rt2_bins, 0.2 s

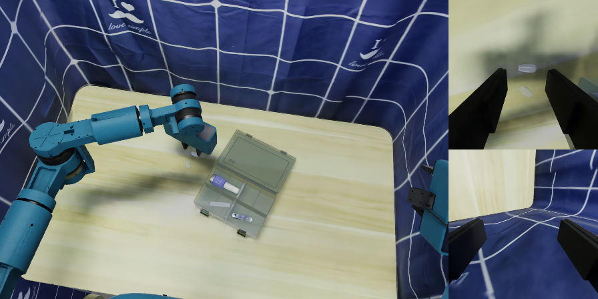R 377 -395 362, 56 0 -83, 83 -1 56, 72. L 525 114 46, 0 0 -100, -33 -94 0, 37. Camera 70 -46 1138, 39 6 -92, 15 -99 0

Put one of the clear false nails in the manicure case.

0 128 128 128 128 128 128 0 128 128 124 128 128 127 121
